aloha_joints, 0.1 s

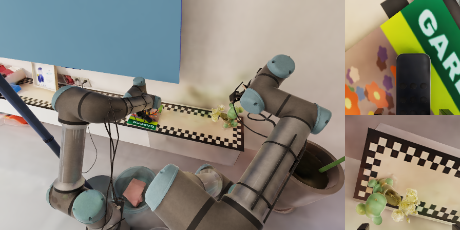R joints 45 -126 112 -95 -71 -42, 374 -366 405, 47 1 -88, -1 100 0, 87. L joints 66 -55 89 -124 -90 -65, 668 158 27, 0 0 -100, -66 75 0, 61. Camera -232 -19 951, 70 -2 -72, -3 -100 0
[1.158, -0.957, 1.548, -2.165, -1.572, -1.128, 0.70, 0.787, -2.207, 1.946, -1.666, -1.235, -0.733, 0.99]

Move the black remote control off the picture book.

[1.160, -0.950, 1.555, -2.178, -1.572, -1.126, 0.70, 0.787, -2.207, 1.946, -1.666, -1.235, -0.733, 1.00]
